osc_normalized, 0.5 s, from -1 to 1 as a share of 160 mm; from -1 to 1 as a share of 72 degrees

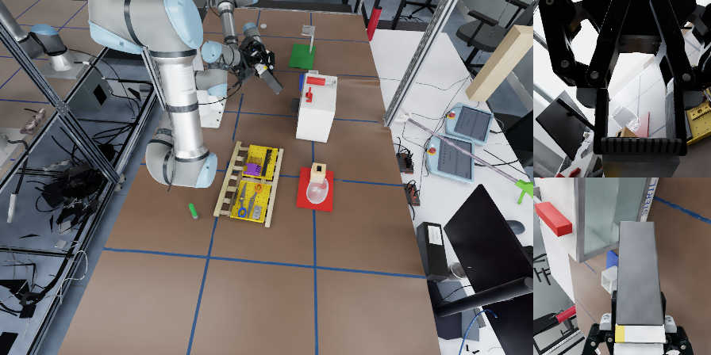R 307 16 273, 51 65 -57, -68 -11 -73, 42. L 351 8 230, 36 -91 -21, -70 -12 -71, 43. Camera 422 -1125 1014, -3 57 -82, 100 8 1

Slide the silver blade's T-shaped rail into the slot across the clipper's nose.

[-0.001, -0.003, 0.003, 0.000, 0.000, 0.000, 0.94, -0.002, -0.001, -0.001, 0.000, 0.000, 0.000, 0.94]
